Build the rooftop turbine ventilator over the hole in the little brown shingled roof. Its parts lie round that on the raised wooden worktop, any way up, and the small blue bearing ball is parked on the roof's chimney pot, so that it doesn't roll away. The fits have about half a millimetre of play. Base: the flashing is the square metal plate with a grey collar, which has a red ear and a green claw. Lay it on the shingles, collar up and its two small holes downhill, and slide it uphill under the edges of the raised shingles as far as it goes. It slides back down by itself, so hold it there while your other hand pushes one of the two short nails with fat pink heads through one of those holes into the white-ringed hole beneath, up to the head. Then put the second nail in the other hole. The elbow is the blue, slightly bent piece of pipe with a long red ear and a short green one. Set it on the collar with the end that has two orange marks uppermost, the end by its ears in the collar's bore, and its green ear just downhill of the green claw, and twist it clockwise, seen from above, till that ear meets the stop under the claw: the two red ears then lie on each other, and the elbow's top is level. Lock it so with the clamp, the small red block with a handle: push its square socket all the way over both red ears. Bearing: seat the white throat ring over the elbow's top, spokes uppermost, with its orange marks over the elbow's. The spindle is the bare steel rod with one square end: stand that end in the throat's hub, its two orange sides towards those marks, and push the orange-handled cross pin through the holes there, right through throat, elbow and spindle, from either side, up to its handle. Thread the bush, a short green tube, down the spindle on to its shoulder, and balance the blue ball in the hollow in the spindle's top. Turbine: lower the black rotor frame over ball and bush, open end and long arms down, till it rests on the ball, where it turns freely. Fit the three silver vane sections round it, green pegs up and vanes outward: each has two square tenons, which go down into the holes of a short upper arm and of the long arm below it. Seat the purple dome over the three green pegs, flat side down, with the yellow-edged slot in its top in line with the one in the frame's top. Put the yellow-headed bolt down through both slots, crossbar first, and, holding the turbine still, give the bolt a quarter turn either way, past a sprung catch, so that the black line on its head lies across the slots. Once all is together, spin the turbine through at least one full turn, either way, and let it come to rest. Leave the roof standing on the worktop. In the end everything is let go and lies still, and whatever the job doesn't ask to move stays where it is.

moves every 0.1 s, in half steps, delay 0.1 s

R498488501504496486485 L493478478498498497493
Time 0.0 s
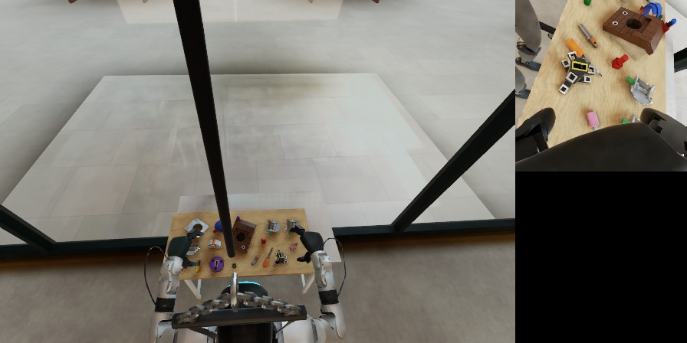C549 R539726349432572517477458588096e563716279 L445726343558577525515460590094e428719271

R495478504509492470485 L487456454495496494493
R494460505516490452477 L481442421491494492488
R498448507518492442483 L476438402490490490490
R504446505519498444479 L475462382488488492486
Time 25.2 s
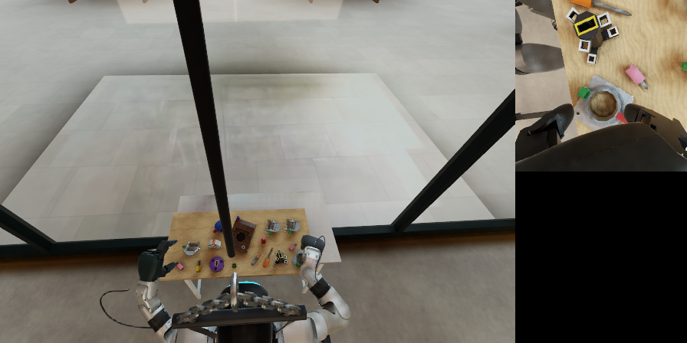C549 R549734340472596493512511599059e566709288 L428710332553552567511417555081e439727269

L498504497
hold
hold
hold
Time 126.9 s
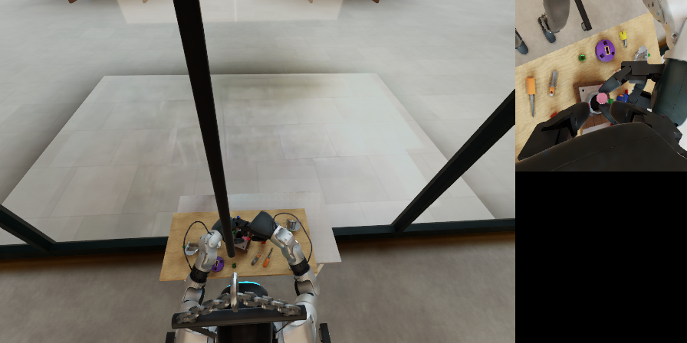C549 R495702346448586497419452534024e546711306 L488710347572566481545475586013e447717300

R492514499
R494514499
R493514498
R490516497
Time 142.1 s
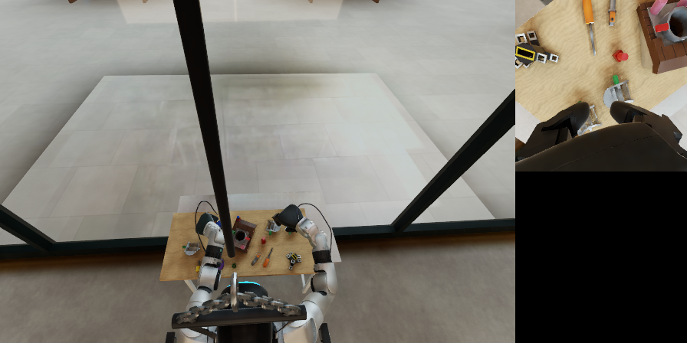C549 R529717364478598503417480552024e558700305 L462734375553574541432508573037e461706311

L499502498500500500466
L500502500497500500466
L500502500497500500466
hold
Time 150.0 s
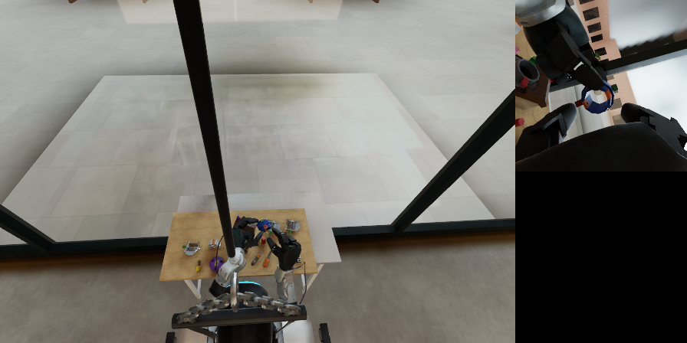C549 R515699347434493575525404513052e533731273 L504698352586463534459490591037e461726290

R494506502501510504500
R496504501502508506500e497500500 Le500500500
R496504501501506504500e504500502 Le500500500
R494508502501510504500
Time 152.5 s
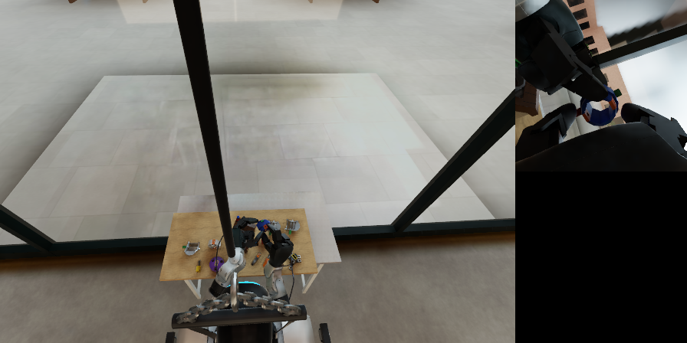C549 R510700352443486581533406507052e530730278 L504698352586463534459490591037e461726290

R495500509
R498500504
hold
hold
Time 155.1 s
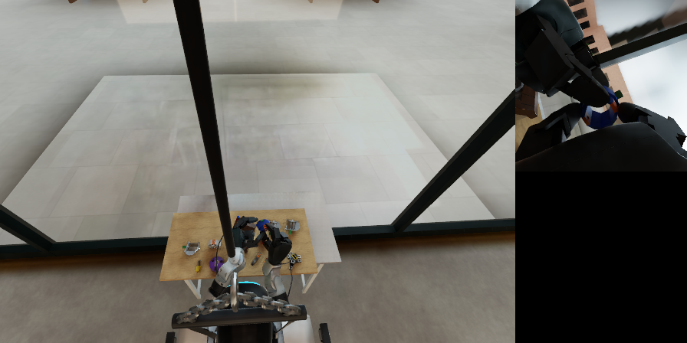C549 R509700353443487581533406508041e529730280 L504698352586462534459489591048e461726290

L500502500498500501505
L502502499498500501505
L495504497498500501505
L488504494500500500505
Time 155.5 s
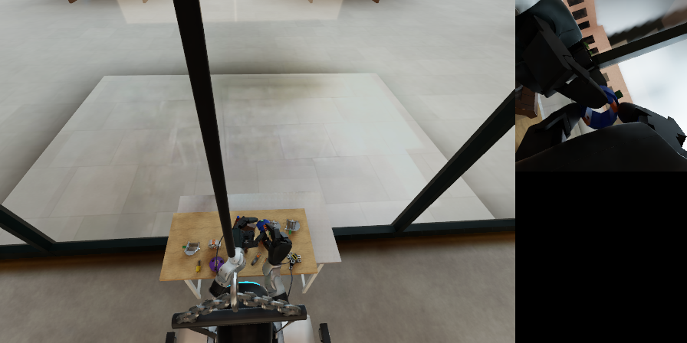C549 R509700353443487581533406508041e529730280 L504699352586463535459490591048e461727290

L484506492500500500505
L484506492
L469510489
L456514484
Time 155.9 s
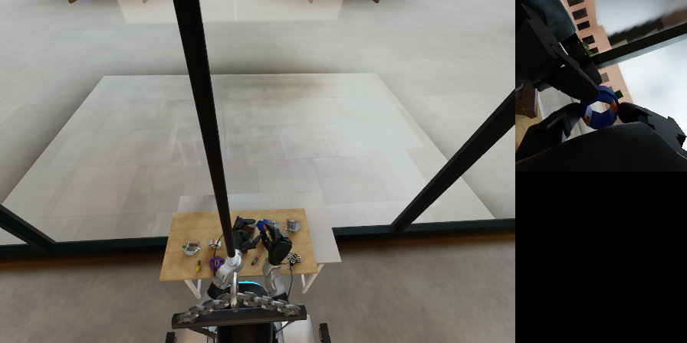C549 R509700353443486581533406508041e529730280 L501700351586464535459489591048e459727288

L440500502510496503500
L431480522522492505500
L402480537531486516500
L375490543535482525500
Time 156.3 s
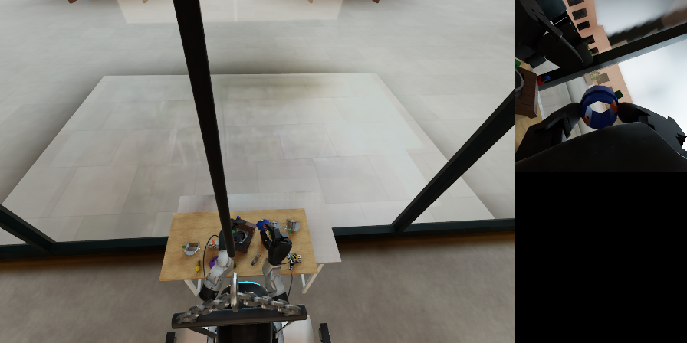C549 R509700353443486581533406508041e529730280 L489701353587464534457480588048e451727286

L361504534537482540500
L356510525536484548500
R485488507498486491490 L363522507529490556500
R469474512495472484490 L368532498522492559500
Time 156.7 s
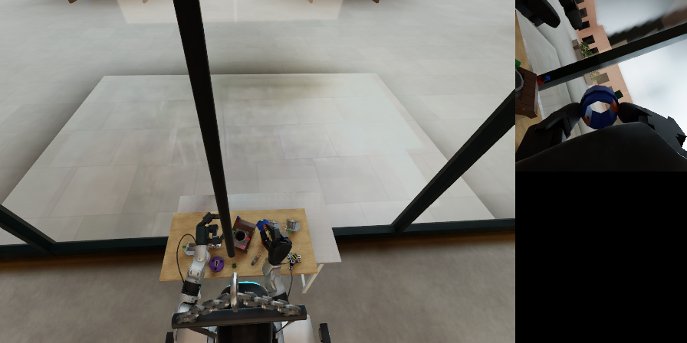C549 R509700353442487581533406508041e530730280 L468703357591480535459455579048e441724286

R450470514490456472490 L389538486511496555500
R440476512487450464490 L404540482503498549500
R437490507484448454490 L429538482499498537500
R437498504481450451490 L445536485497498528500
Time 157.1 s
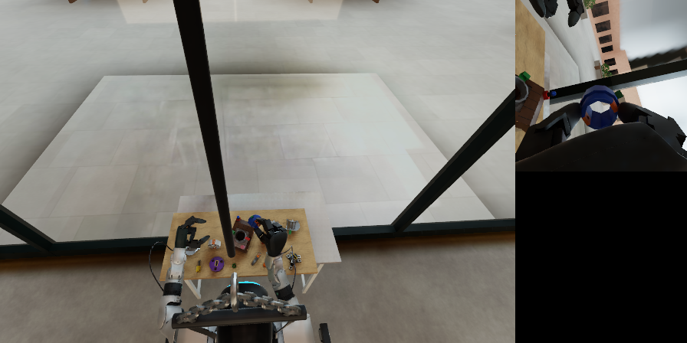C549 R500696355423503564512403519041e535727287 L451711355593508535476441577049e432719283

R443508499480454449490 L467520490497498515500
R447516501479460448490 L476504496501496507500
R453530502475464443490 L484494500
R458536502476468440490 L486492501
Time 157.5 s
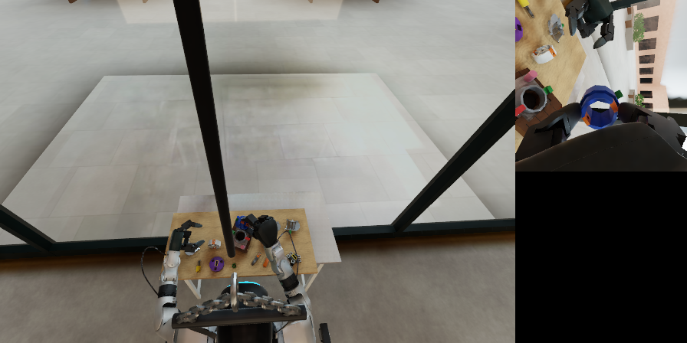C549 R489697355415535538474407527041e540722296 L447716353593517534482440578049e430718282

R465544505474474439490 L486494501
R472546507474478439490 L486492501
R482550512473484437490 L490494500
R487552516475486436490 L493496501
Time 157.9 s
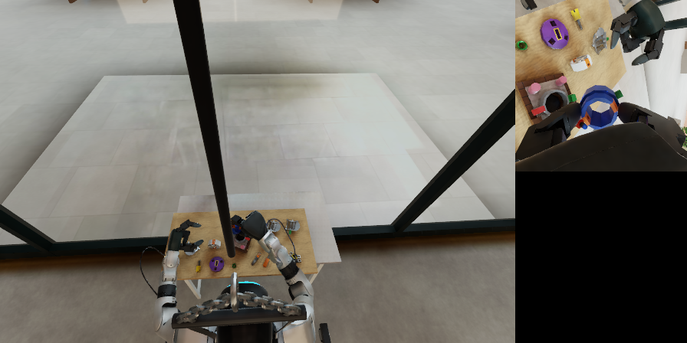C549 R482704354430570517437429531041e541714305 L446715353592517535482440578049e430718282

R494554518473492434490 L496498501
R499552518473496434490
R508550519476502435490
R512544518479504435490
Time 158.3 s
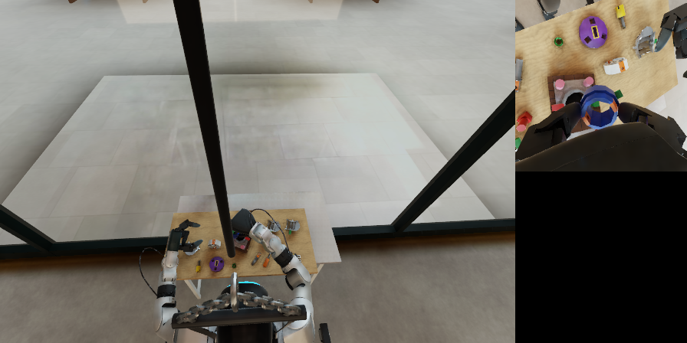C549 R480713356464593501412465533041e537705313 L445715353592517536481440577049e430718282

R518538519483506440490
R522530521485510446490
R523522520490510462490
R520514515494510474490
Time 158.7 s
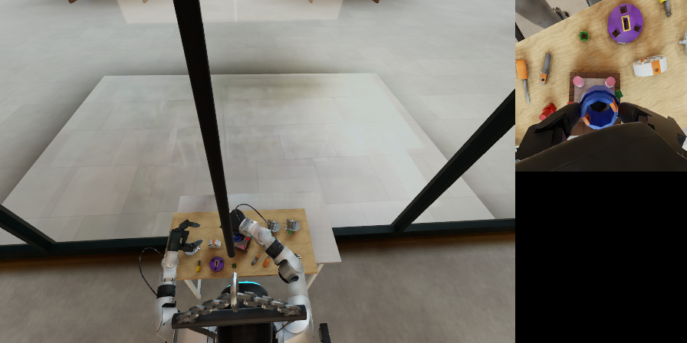C549 R481721357502599490406505535041e531698317 L445715353592517536481440577049e430718282

R516502513500508487490
R507492512502506496490
R504486512
R504486512
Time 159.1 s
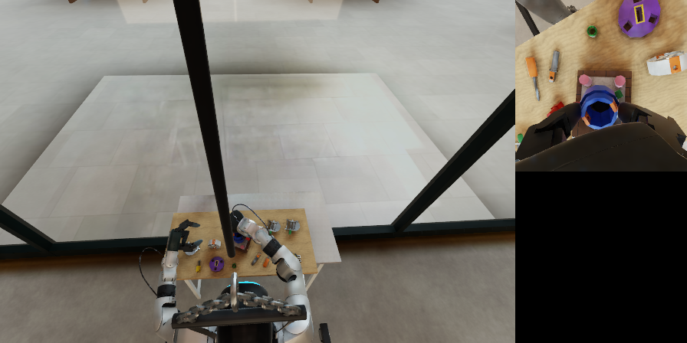C549 R483724357508599488407512536041e529697317 L445715354592517536481439577049e430718282

R503484510
R503484510
R503486510
R502492506
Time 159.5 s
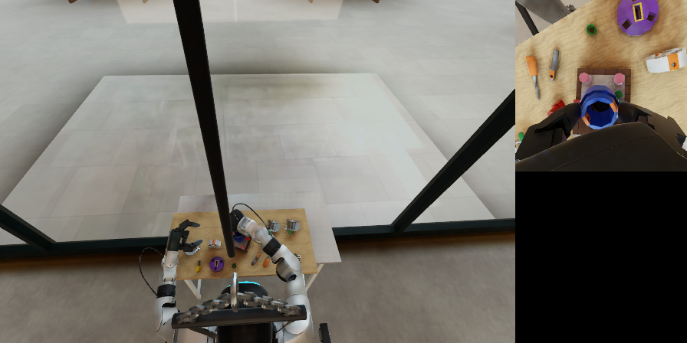C549 R483722358507599489408511537041e529696317 L445715354592517536481439577049e430718282

R502496503
hold
hold
hold
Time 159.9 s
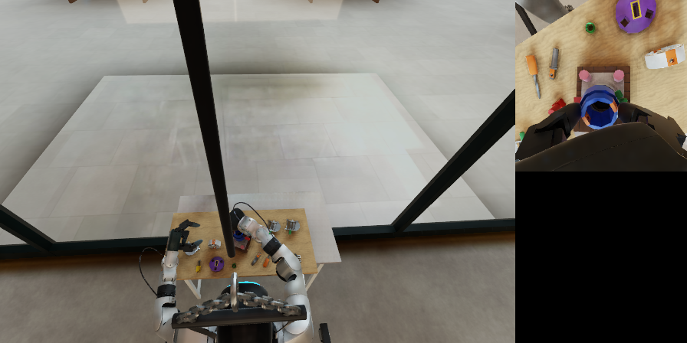C549 R483722359507599489408510538041e529696317 L445715354592517536481439577049e430718282

R501506502507500499490
R504510505512504498490
R502512506512504498490
R500508503506502498490
R500506500
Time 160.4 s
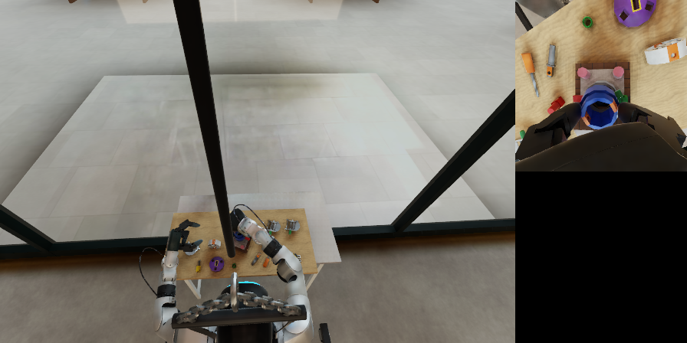C549 R484723360507600494409509540041e530697317 L445715354592517536481439577049e430718282

R499506498
R499504498
R499506498
R499508498
R500510500
R500510500
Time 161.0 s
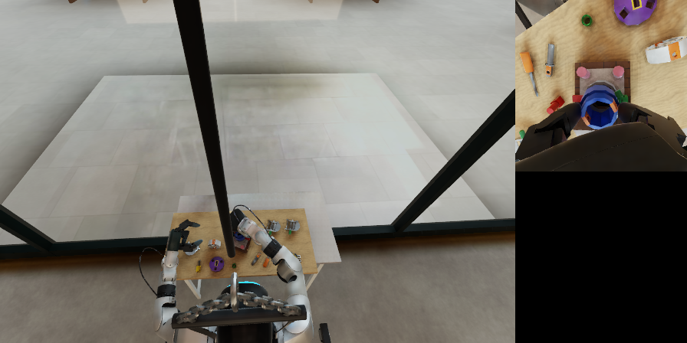C549 R484723360508600495409509540041e530698317 L445715354592517536481439577049e430718282

R500510500
R500510500
R500510500
R500500500
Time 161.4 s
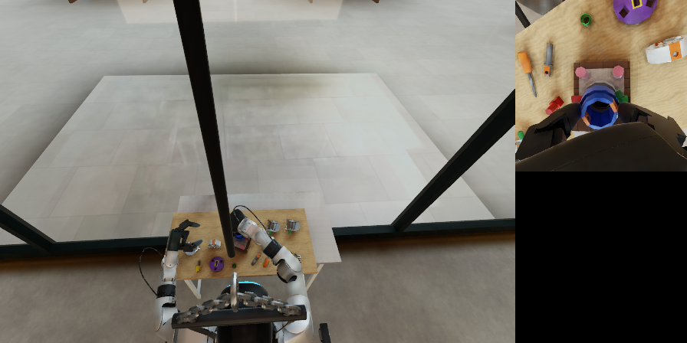C549 R484724360507600495409509540041e530698317 L445715354592517536481439577049e430718282

hold
R500500497
hold
R500496497
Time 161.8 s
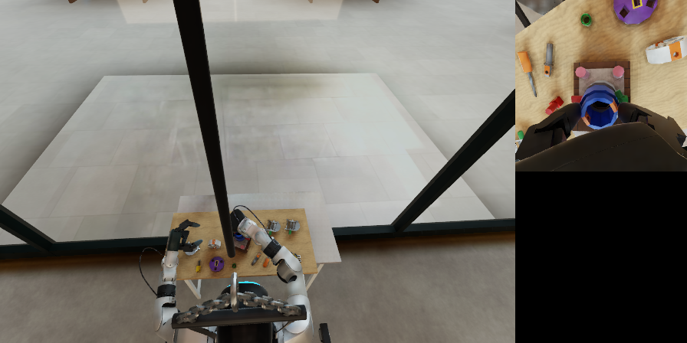C549 R484724360508600495409509540041e530698317 L445715354592517536481439577049e430718282

R499492498
R500494497
R502496499
R500496500
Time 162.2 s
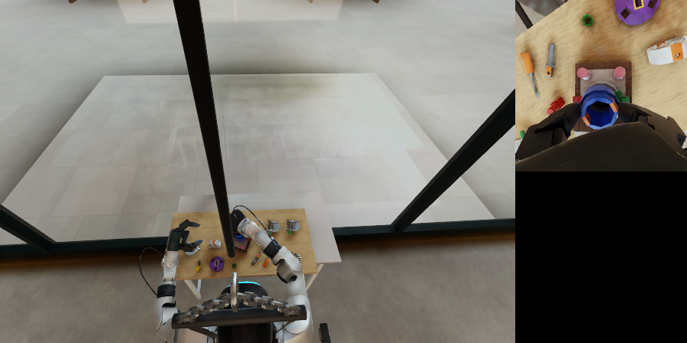C549 R484724359508600495409510540041e530698317 L445715354592517536481439577049e430718282

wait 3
R501502502
R501504502500500503490
R502508503
R502510503
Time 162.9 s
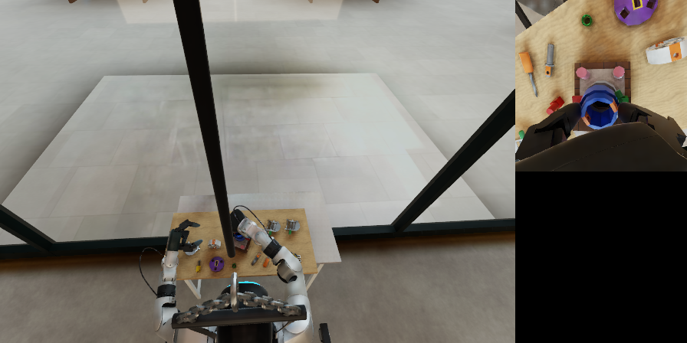C549 R484724359507600495409508540041e530698317 L445715354592517536481439577049e430718282

R502506503
R504506502
R503506500
R503506500
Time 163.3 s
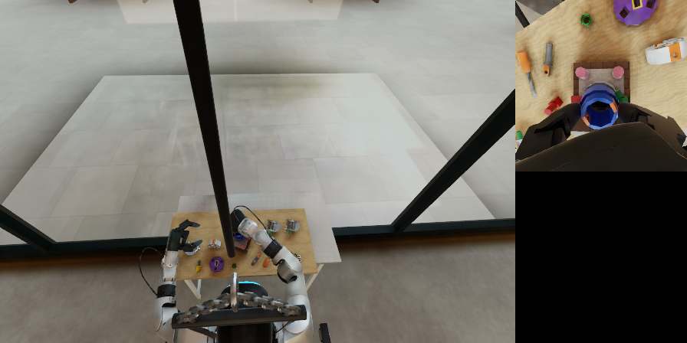C549 R484724360507600496408508539041e530698317 L445715354592517536481439577049e430718282

R503506500
R503506500
R503506500
R503506500
R502498499
R502490499
R503492500
R503494500
R503494500
R503494500
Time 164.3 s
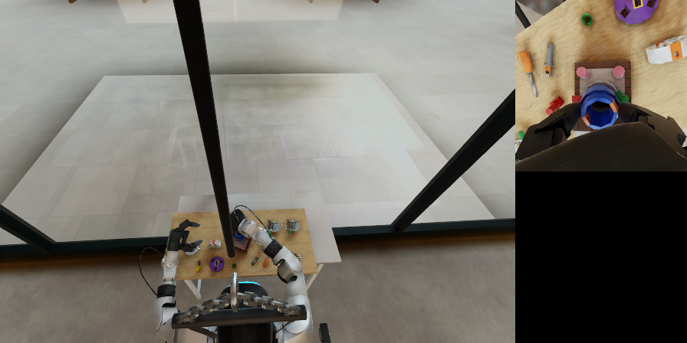C549 R484724360507600495409509540041e530698317 L445715354592517536481439577049e430718282

R501494502
R500494500
R500494500
R500496500
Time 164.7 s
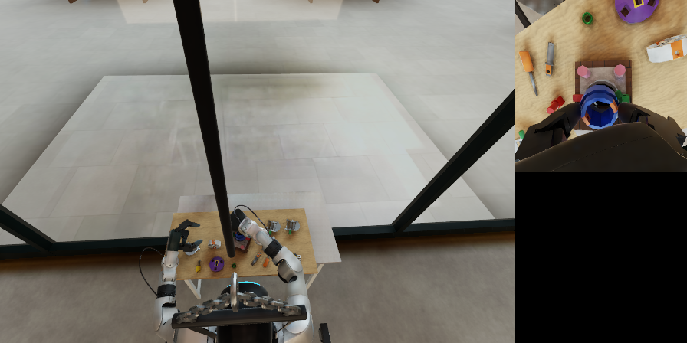C549 R484724360507600495409509540041e530698317 L445715354592517536481439577049e430718282

R499496498
R497496500
R497496500
hold
hold
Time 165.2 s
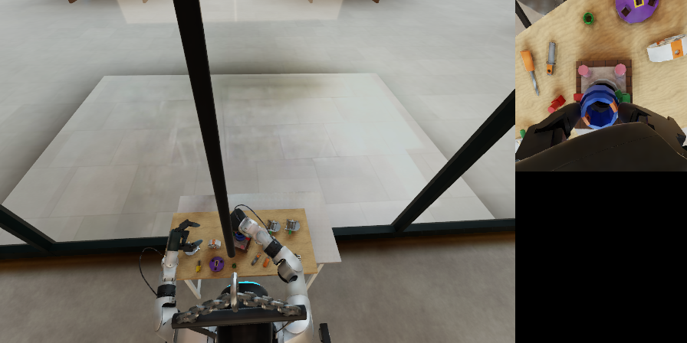C549 R485723360507600495409509540041e530698317 L445715354592517536481439577049e430718282

hold
R497504500
R498508501
R498512501
R501514502
R500514500
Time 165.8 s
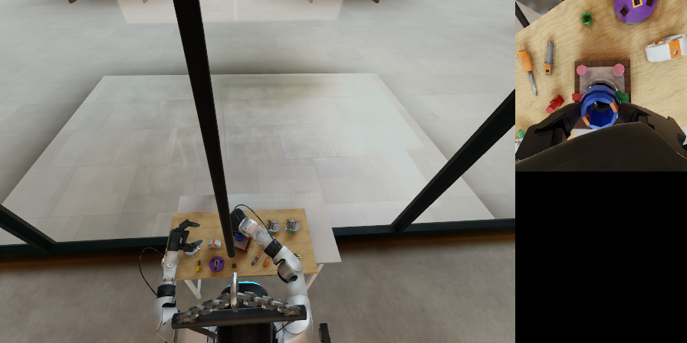C549 R484723360506600496409507540041e530698317 L445715354592517536481439577049e430718282

R502512499
R504512499
R504512499
R504512499
R504512499
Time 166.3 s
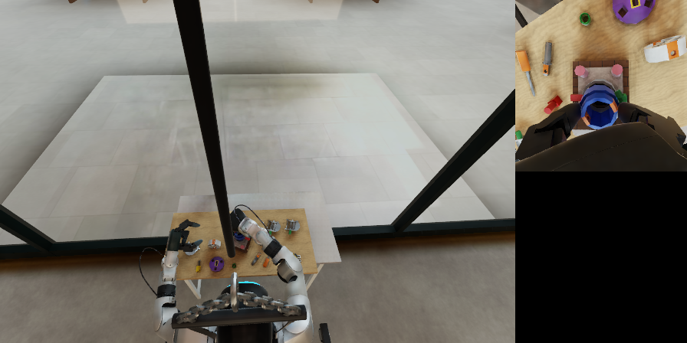C549 R484723360505600496408507539041e530698317 L445715354592517536481439577049e430718282

R504510499
R504510499
R503510498
R503510498
R502502499
R499494498
R497496492
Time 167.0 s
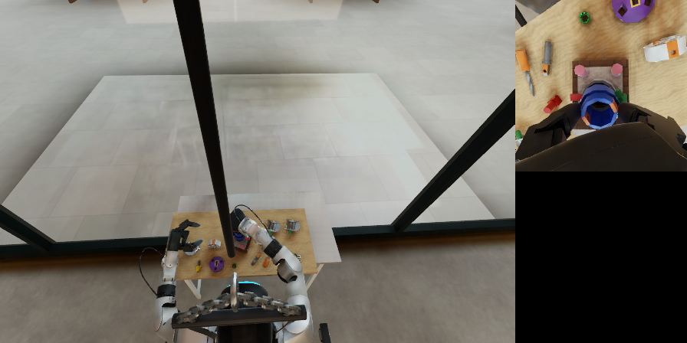C549 R484723360506600496408507540041e530698317 L445715354592517536481439577049e430718282

R496500488
R496500488
R495496494
R496494498
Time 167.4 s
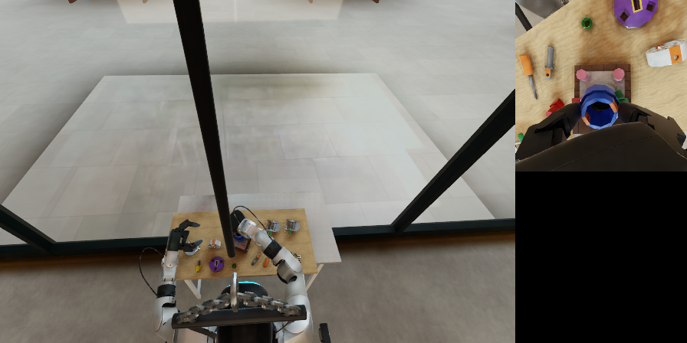C549 R483724359507600494409509540041e530699317 L445715354592517536481439577049e430718282

R497494500
R497496500
R498496501
R498496501
R498496501
R498496501
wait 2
R498500501
R500504503
R500508503
R502512503
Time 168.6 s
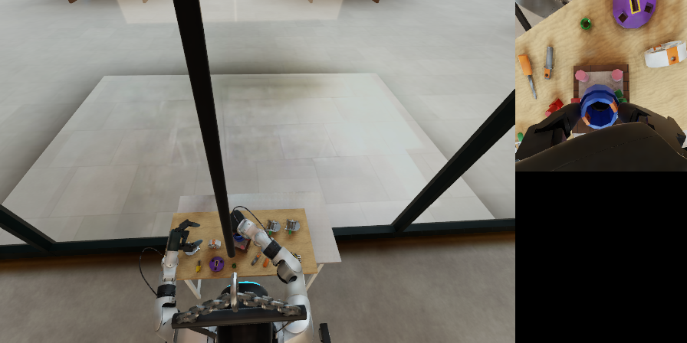C549 R483724359507600495409508540041e530699317 L445715354592517536481439577049e430718282

R501510502
R503510500
R504510499
R504510499
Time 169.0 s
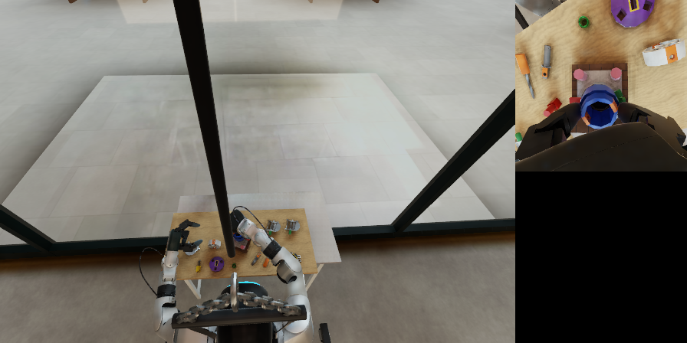C549 R483724359506600496409507540041e530698317 L445715354592517536481439577049e430718282

R504508499
R504508499
R504508499
R503508498
R502500499
R499492498
R504494499
R510496500
R508496501
R506496501
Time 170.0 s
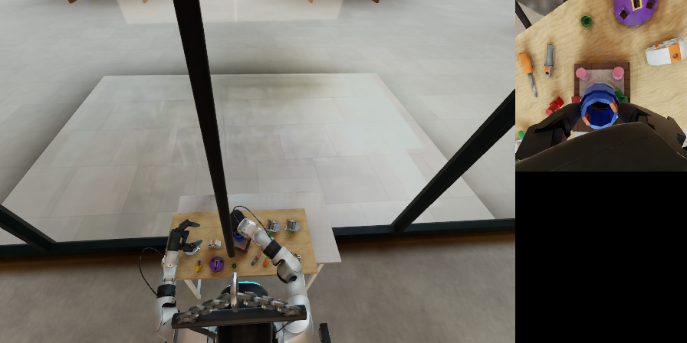C549 R484724359508600496409509540041e530698317 L445715354592517536481439577049e430718282

hold
hold
hold
hold
hold
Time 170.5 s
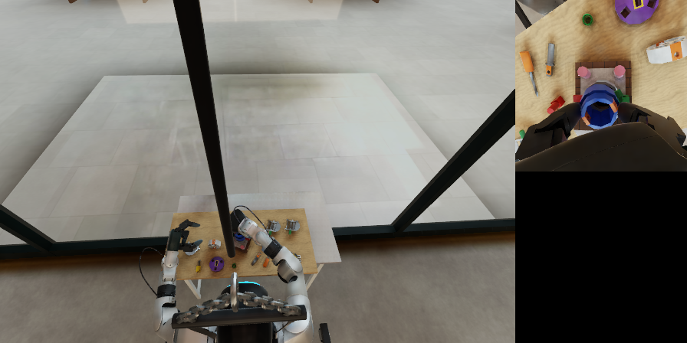C549 R484723359507600496409509540041e530698317 L445715354592517536481439577049e430718282

hold
R500502500
R501506502
R501510502
R501510502
R501508502
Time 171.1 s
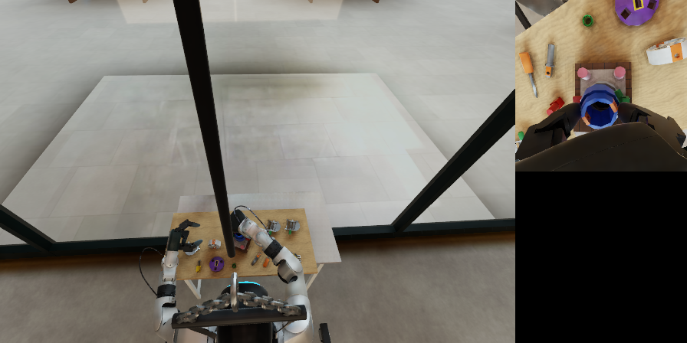C549 R484724359507600495409508540041e530699317 L445715354592517536481439577049e430718282

R502508503
R501508502
R501506502
R503504500
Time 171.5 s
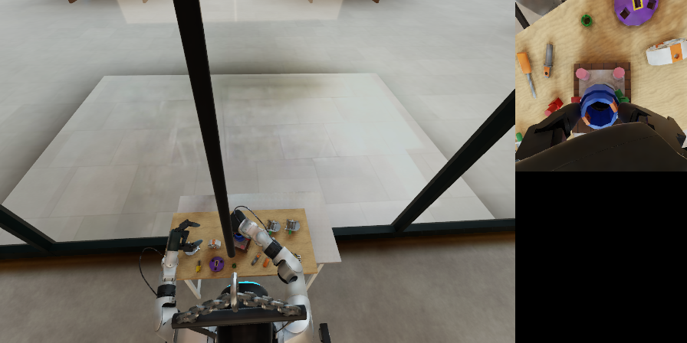C549 R484724359506600495408508539041e530699317 L445715354592517536481439577049e430718282

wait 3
R501506502
R500512503
R500510503
R500506500
R500500500
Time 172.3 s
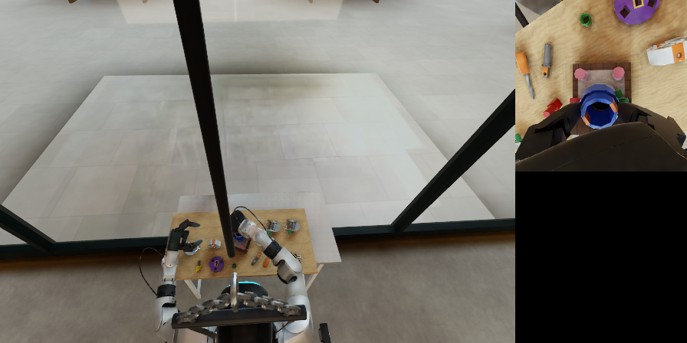C549 R484726360507600495409508540041e530699316 L445715354592517536481439577049e430718282

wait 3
R500502500501508502490
R501502502501514502490
R501502502502520503490
R501502502501522504490
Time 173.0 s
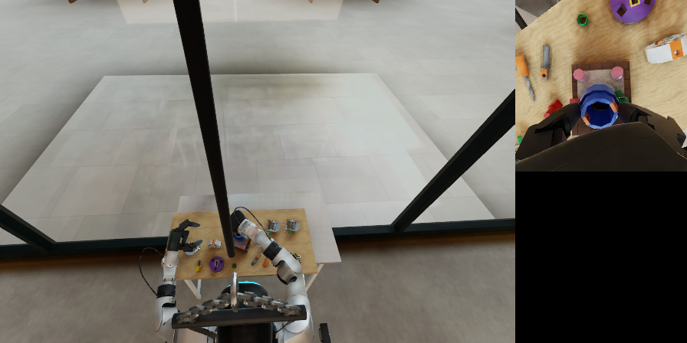C549 R484726360506600495411507545041e530700316 L445715354592517536481439577049e430718282

R501502502501522504490
R503502500501522504490
R503502500501522504490
R503502500501524504490
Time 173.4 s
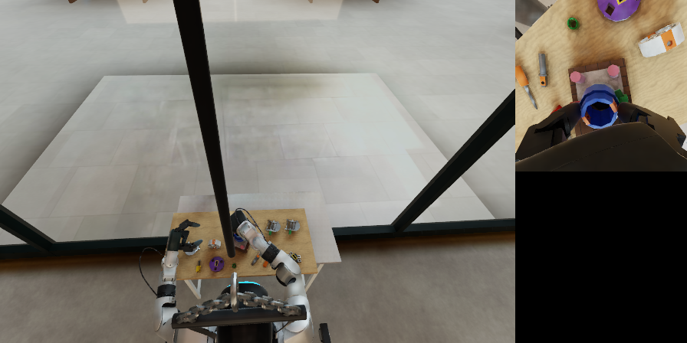C549 R484726360503600496417505556041e529702315 L445715354592517536481439577049e430718282

R503502500501524504490
R504502502501522504490
R503502500501522504490
R503502500502522503490
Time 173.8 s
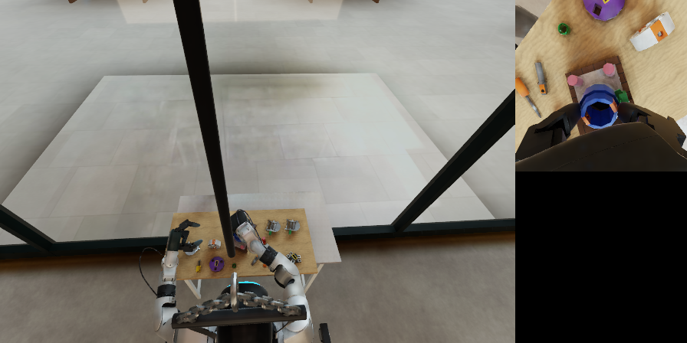C549 R484725360500600496425502567041e527703314 L445715354592517536481439577049e430718282

R503502500502522503490
R503502500502522503490
R503502500502522503490
R503502500502522503490
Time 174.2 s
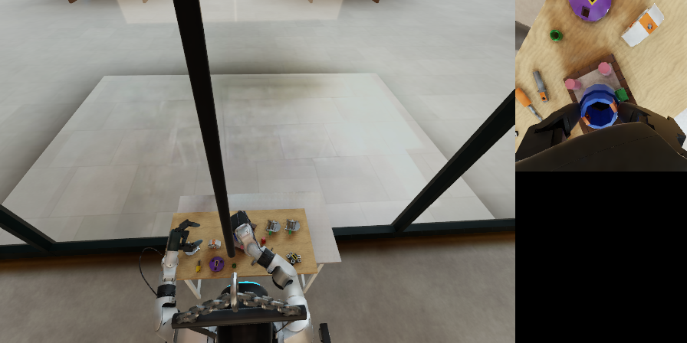C549 R484725360497600497435500576041e526705314 L445715354592517536481439577049e430718282

R503502500502520503490
R500500500500500500490
R500500500500500500490
hold
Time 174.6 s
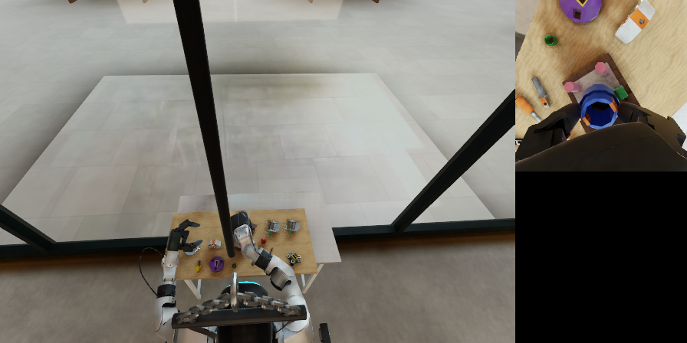C549 R484725360496600498439499579042e525705313 L445715354592517536481439577049e430718282

hold
hold
hold
R499500498500500500520
R499500498500500500520
